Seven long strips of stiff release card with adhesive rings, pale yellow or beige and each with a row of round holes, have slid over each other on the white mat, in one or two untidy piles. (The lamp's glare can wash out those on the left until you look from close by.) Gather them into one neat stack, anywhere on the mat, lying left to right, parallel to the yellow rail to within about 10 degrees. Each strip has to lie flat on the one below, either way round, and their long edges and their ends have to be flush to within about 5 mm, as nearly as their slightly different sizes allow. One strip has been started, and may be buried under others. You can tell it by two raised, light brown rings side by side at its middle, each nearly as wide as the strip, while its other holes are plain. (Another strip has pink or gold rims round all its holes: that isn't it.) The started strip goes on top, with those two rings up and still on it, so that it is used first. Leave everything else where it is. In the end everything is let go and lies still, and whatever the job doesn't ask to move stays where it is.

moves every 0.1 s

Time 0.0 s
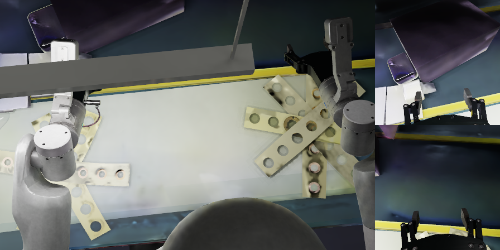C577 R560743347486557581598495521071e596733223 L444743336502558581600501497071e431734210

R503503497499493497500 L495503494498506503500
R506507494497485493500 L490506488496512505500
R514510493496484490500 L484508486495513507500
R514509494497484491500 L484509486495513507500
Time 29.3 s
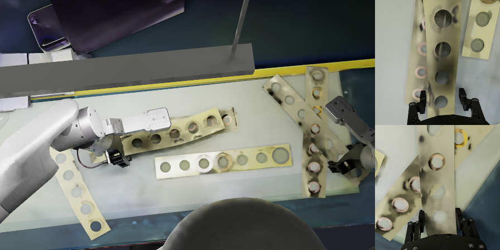C577 R586782294487598517577499564052e639668238 L463774298520598507528501404055e394696239

L515501510500507500490
L513501506499506500490
L510501505500505500490
L509501505500504500490
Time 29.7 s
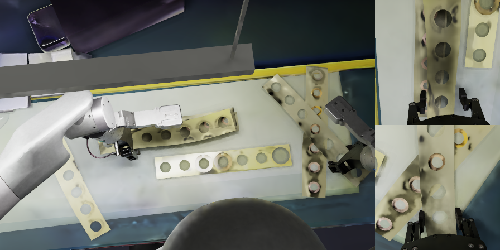C577 R586782294487598517577499564052e639668238 L467775301521598505520501402055e397697246

L506501503500503500490
L506501503500503500490
L506502502499503500490
L507501503500504500490
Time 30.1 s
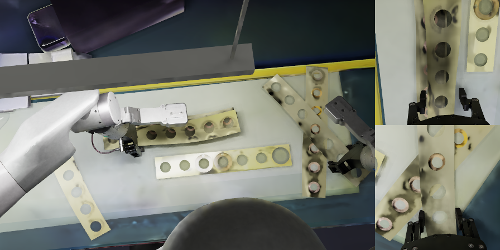C577 R586782294487598517577499564052e639668238 L470775303521598504516501401055e399697249

L505501502500503500490
L502501500
hold
hold
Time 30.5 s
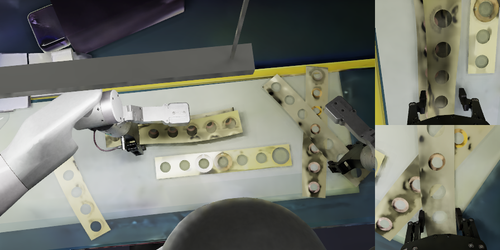C577 R586782294487598517577499564052e639668238 L471775304521598504514501401055e400698250

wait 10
L499506509
L498512517500501500490
L498514513
L499514506
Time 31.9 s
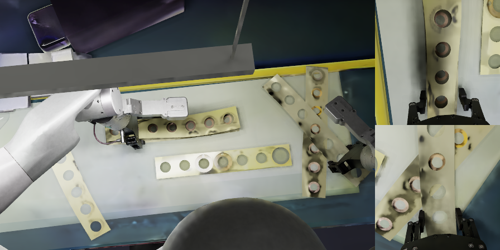C577 R586782294487598517577499564052e639668238 L470779308521598503513501401055e401699252

L500509501
L500504499
L500501500500500500516
L500501500500500501516
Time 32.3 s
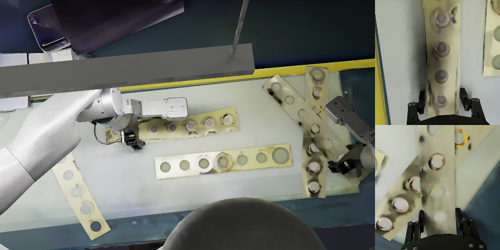C577 R586782294487598517577499564052e639668238 L470781308521598503513500401063e402699252

L500500500500500500512
hold
hold
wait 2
R500492498 L500489500
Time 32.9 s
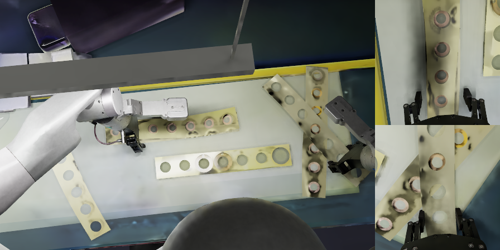C577 R586782293487598516577500564052e639667237 L470780308521598503513500401070e402699252

R500482498 L500478500
R494476503501498499500 L492479501501506500500
R488475508502495499500 L484486500501512501500
R476484510501491500500 L477494498501513501500
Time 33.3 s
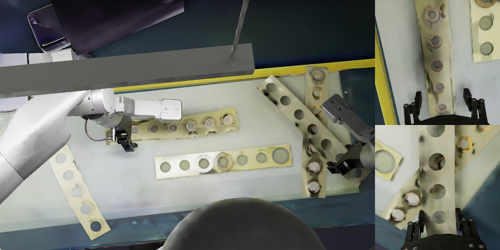C577 R582775293487598515574500568052e639666237 L466774307521598501502501400070e399694252

R469494512501488500500 L477498497501514501500e489480497
R468498510501489501500 L480501497500511501500e492481499
R467498510501489501500 L480499500500511501500
R465499511501488501500 L478499499500513501500
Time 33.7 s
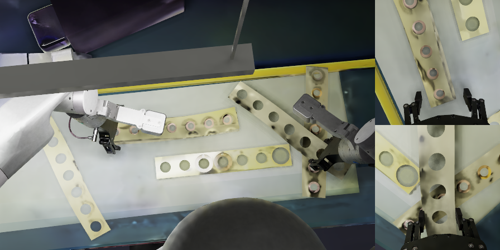C577 R570774296485598512561500579052e637675243 L458773306521598497482501402070e395688250

R467498511501490502500 L480500498501511501500
R468498510501490501500 L481500498501510501500
R465499510501488500500 L479500497500513501500e495486498
R467499509501489501500 L480500498500511501500e496485500
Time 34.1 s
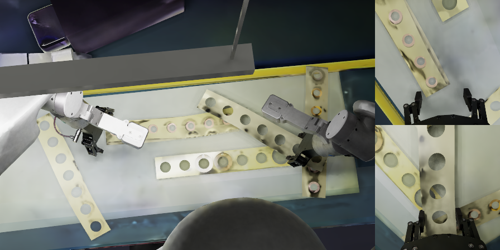C577 R557775298483598510548500588052e633685252 L450773304519598494465501406070e393684248

R467498510501489501500 L479499499500511501500
R466499510501488500500 L479500498500513501500
R468498510501489501500 L480500498500510501500
R469498510500489501500e483502531 L481500497500511501500
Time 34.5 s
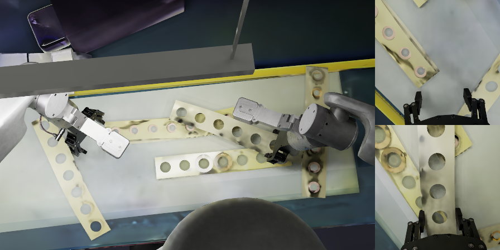C577 R544775300481598506533501594052e626691262 L443773303518598491449501414070e392681247

R467499511501488500500e479499536 L478500497500513501500
R469496514502489500500 L481500498500511501500e497488499
R468496512502489501500 L480500498501511501500e497487500
R466498512502488501500 L478499498501513501500
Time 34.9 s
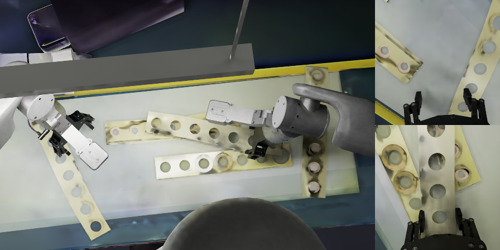C577 R531776303480598503517500599052e618691274 L435773301515598489434501425070e391678246

R469498510501489500500 L480499498500510501500
R471497510501490500500e475489529 L482499498500510500500
R472498510501490501500e476486527 L482500498500510500500
R476497511502491500500 L485500499500508501500
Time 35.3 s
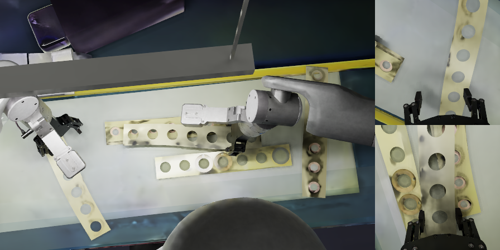C577 R520776305479598500503501600052e608688284 L428773300513598486423501436070e390676245

R481497509502493500500 L488500499500507501500e500491502
R488497505501496500500 L492500499500504500500e500490503
R491498505500497500500 L492499500500504501500
R490499504500497500500e489488511 L492499499500505501500
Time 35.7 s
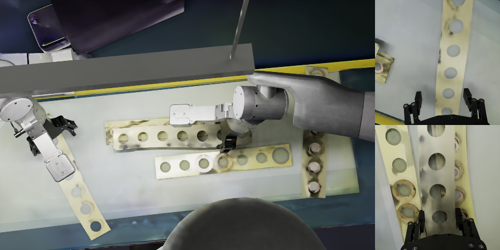C577 R515776305479598498496501600052e602687289 L425773299511598485418501442070e390674245

R490498505501497500500e489487511 L492500499500505500500
R492497507502497500500 L492500499500504500500
R492498505501497500500 L492500500500504500500
R493499504501497500500 L493500500501504500500
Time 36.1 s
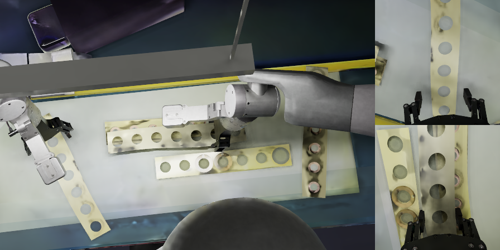C577 R511776306479598498492500600052e599684292 L422773299510598485415501448070e390673245

R492498504501497500500 L493500499501504501500e500492501
R495498503e493489506 L496500498e501491503
R497498503e496490504 L498499500
R500497505
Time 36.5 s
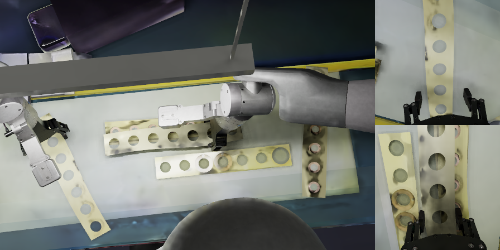C577 R510776307479598498490500599052e596681293 L420773299509599485413500450070e390671245

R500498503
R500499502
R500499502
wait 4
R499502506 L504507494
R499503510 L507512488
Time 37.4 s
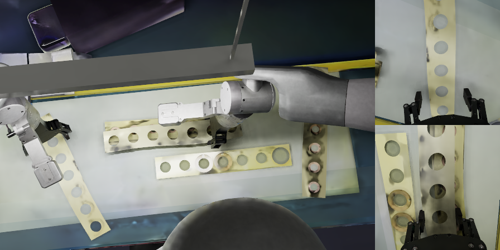C577 R509776309479598498490499599052e596681294 L421775298509599486413501451070e390671245

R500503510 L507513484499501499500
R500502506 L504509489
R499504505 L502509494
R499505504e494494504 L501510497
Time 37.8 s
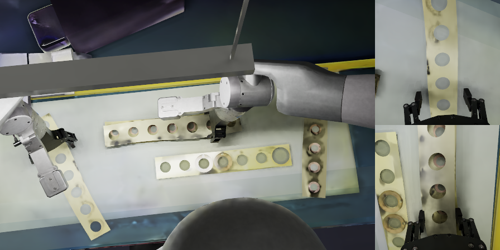C577 R509778312479598498490500599052e594680294 L423778294510598485412501452070e390673244

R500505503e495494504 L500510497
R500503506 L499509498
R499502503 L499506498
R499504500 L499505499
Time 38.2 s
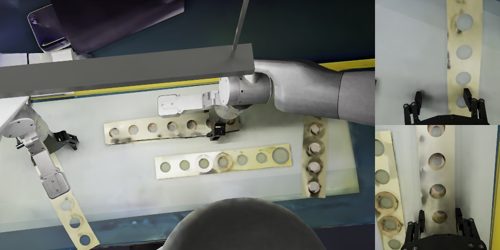C577 R509779313479598499490499599052e593679295 L424781294510598485412501452070e390674245

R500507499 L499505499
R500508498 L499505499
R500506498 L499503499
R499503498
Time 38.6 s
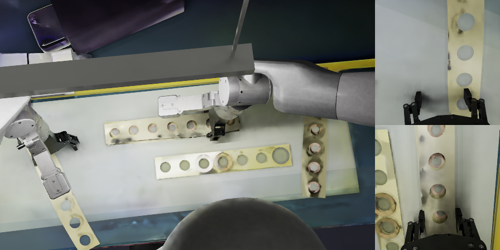C577 R509780313479598499490499599052e593680295 L424782294510598485412501452070e390674245

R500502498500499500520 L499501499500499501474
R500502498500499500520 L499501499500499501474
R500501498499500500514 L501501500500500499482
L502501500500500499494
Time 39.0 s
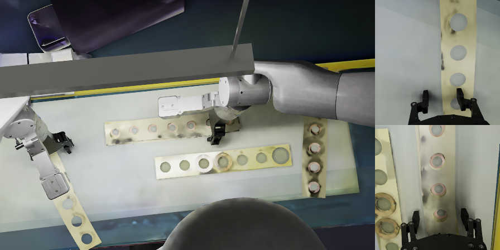C577 R509781313479598499489499599071e593680295 L422782293508598485412500452047e390674245

L503501500
L503501500
L503501500
L503501500
L503501500
L503501500
L503501500
L503501500
L503501500
L503501500
L503501500
L503501500
L503501500
L503501500
L503501500
L503501500
R500488500 L503495500
R501477500 L503489500
R512479506501493500500 L493488497500499500525
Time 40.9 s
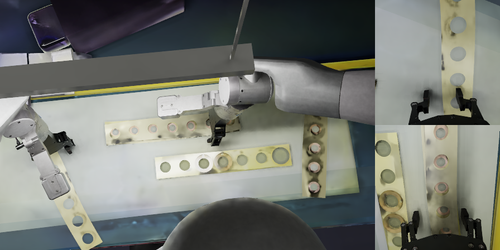C577 R509776312479598496487501599071e594677295 L423780293509598485412501452049e390673244

R522488507502487500500 L486490494500499500526
R531494509502484499500 L484496493500500500517
R534497508501482499500 L485501493
R536498510502483499500 L491508495
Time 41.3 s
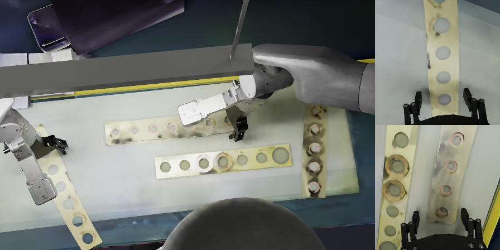C577 R521774313480598492461500592071e598669294 L418778290509598485412501452070e388672240

R535498510502483499500 L495513497
R535498509501483499500 L498511498
R535498509501483499500 L498508498
R535498509502483499500 L499504499
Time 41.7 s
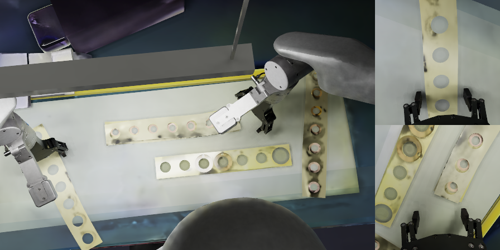C577 R534774316483598488437499578071e603664292 L417782290509598485412501452070e388673240

R534498508502482499500 L499502499
R534498508501482499500 L499501500500499500474
R534499508501483499500e514502491 L499501500500499500474
R534499508501483499500e515505490 L499501499500499500483
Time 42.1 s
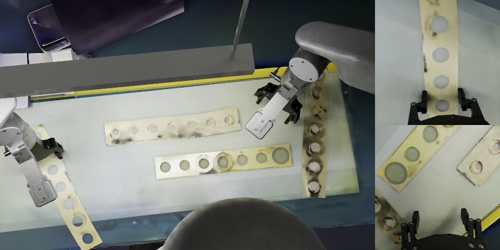C577 R548774319488598485418499557071e607662289 L417782290509598485412501452051e388673240

R532500505500483500500 L499501499500499500495
R533500505500483500500 L499501499500499500495
R534500506501483499500 L499501499500500500494
R520499506501491500500 L499501499500500500504
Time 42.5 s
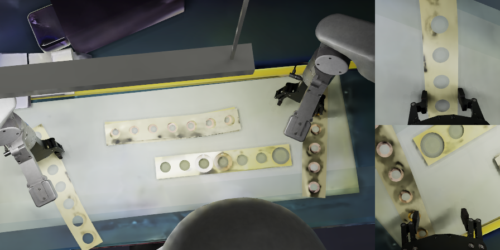C577 R560774321493598483406499534071e611663286 L417782290510598485412501452051e388673240

R516498504500493500500e508505494
R519499504501489500500e508505493
R519501503501491500500
R512500502500495500500
